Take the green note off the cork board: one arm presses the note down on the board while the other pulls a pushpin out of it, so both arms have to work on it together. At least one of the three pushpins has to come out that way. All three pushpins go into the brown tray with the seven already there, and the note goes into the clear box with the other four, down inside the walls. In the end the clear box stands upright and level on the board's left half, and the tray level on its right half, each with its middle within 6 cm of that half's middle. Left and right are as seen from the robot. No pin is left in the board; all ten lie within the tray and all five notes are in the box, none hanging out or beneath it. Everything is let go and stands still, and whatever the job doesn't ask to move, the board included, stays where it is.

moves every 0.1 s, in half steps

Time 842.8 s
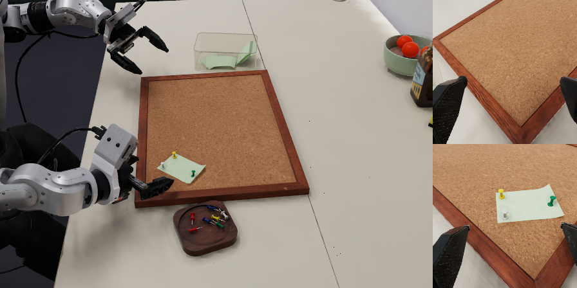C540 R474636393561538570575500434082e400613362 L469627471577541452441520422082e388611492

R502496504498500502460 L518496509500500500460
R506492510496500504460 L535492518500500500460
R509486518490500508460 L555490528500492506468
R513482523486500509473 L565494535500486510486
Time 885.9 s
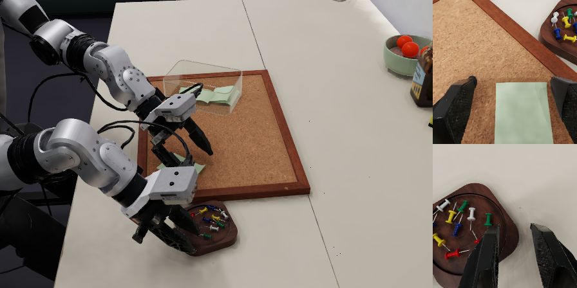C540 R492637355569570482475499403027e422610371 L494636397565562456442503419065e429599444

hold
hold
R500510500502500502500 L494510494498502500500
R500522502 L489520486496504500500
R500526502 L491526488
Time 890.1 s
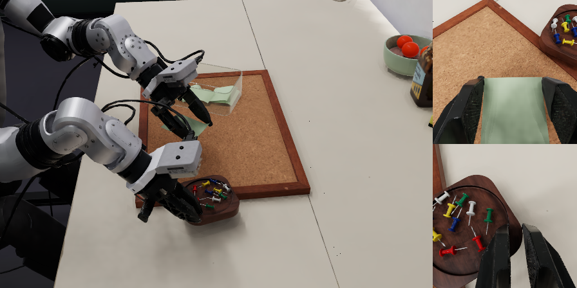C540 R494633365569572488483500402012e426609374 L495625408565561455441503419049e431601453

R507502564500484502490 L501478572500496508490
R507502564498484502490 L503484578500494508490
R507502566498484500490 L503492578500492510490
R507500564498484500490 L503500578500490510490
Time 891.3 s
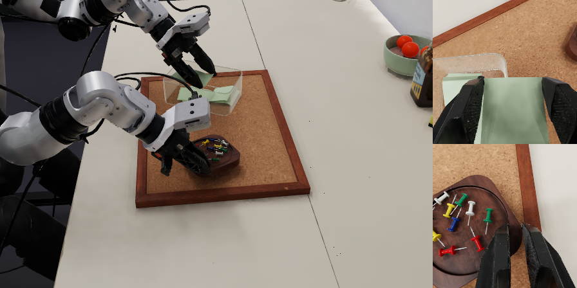C540 R497633390570572502503500400012e429609383 L498622444565568467455501411049e432599471

R503524532500492500490 L506512584501486512490
R501526524 L507528570500486510490
R499528514 L506546548498490506490
R498522504 L503556528498494504490
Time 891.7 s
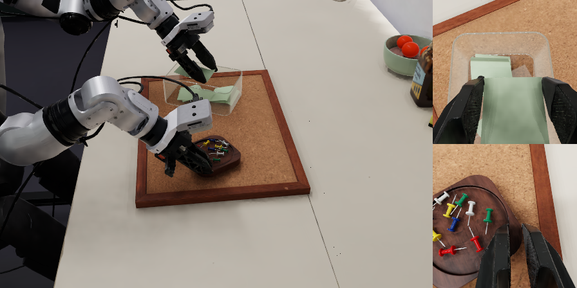C540 R498636393570571504505500400012e428610383 L499627454564571471460498408049e431598476

R496514504 L501554522
R496508502498500502514 L500534510
R496508502498500504510 L500518508
R496508504498498504507 L498510506
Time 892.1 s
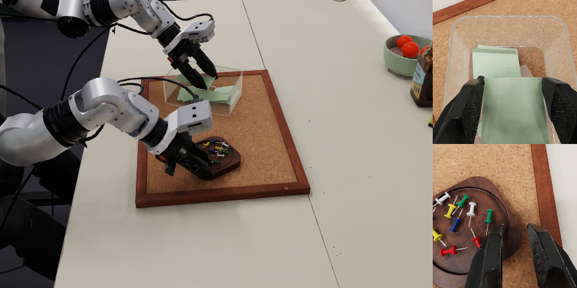C540 R498637393570571504505500400022e428610383 L499631455564571472461498408049e430600476

R496510504 L498510506
R496506502 L498510508
R498504500 L498510508
L498506506502500502514
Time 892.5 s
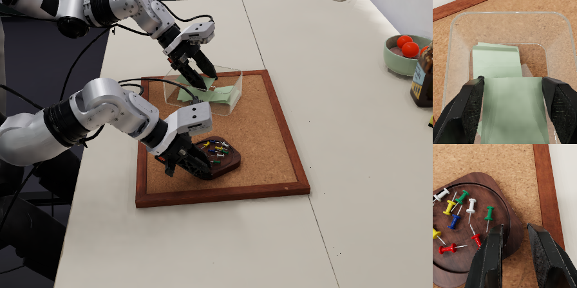C540 R498637393569572503506499400022e428610383 L499632455564572472461498408050e430600476

L500504504502500500507
hold
hold
hold
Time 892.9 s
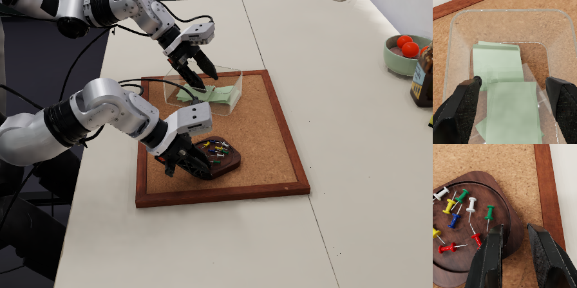C540 R498638393569572504506499400022e428610383 L499633455564572472461499408056e430600476

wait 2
R500488500
R500476500
R496452500500502494500 L500482500
R490434500502502490500 L500464500
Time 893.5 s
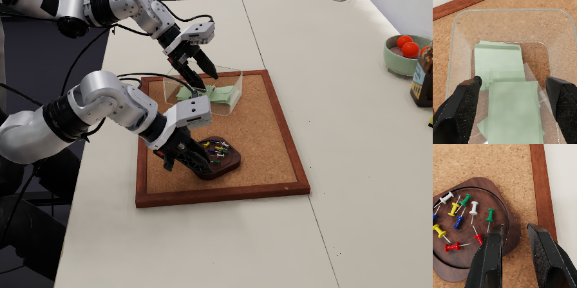C540 R497633393570571503506498400022e429610384 L499632456564572473461499408056e430600476

R476428503505500480540 L494436500498500498500
R464432500505498472540 L492416500494500494500
R470450503503498476540e470522489 L484428503493500488500
R480466501503498484527 L480448503491500484500
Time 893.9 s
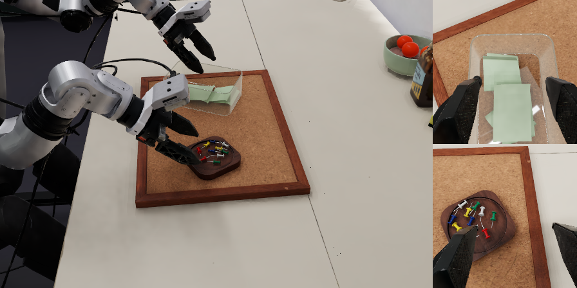C540 R493623393579561503506498400072e426612384 L498621457567569472461499408056e430598478

R490482506502498492515 L482464503491500482500
R490492504502500494505 L486468503493500484500
R492494500 L490472502493500488500
R494498502 L490478502494500492525
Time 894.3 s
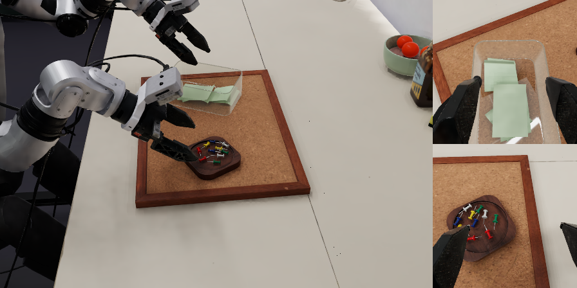C540 R492621393581558504506498400082e425613383 L495617457572562469461499408061e427601480

R496502502 L490482504496500494525e489500516
R498502504e497500484 L488484503496500494515e489500518
R498502504e497498482 L486486501496502496500
R498504506 L490490494496502496500
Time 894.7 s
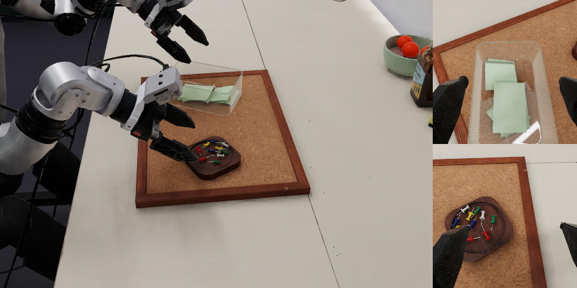C540 R492620393581558504505498400082e425612381 L493615458574559468461499408080e425602482

R496506506 L496492500
R498504498
hold
hold
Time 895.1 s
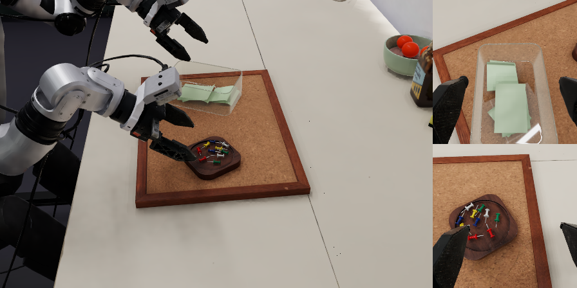C540 R491621393581558505506499400082e424613381 L493614459575559469462500408080e425602483

hold
hold
hold
hold
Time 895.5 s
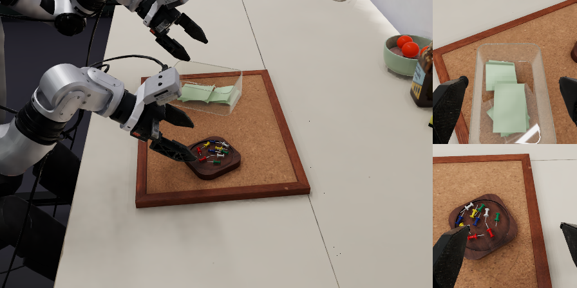C540 R491621393581559504506499400082e424613381 L493614458575559468462499408080e425602482

hold
hold
hold
hold
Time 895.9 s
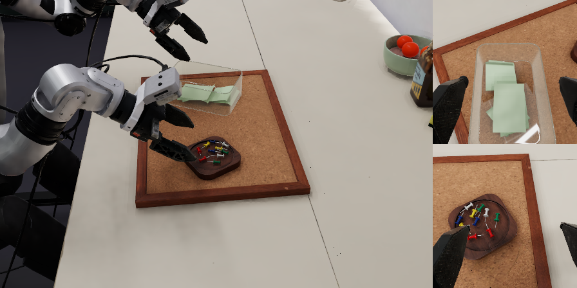C540 R491621393581559504506499400082e424613381 L493614458575559468462499408080e425602482

hold
hold
hold
hold
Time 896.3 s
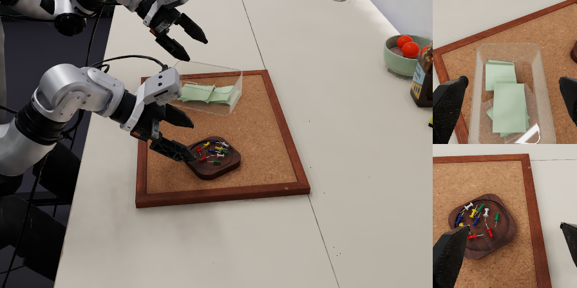C540 R491621393581559504506499400082e424613381 L493614458575559468462499408080e425602482

hold
hold
hold
hold
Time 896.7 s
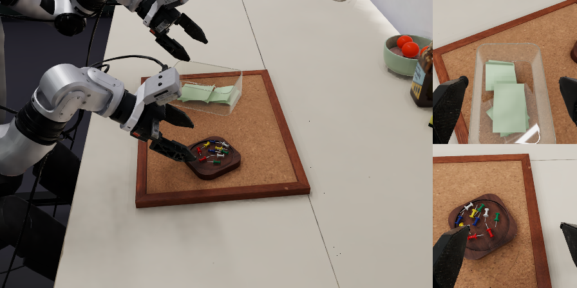C540 R491621393581559504506499400082e424613381 L493614458575559468462499408080e425602482

done
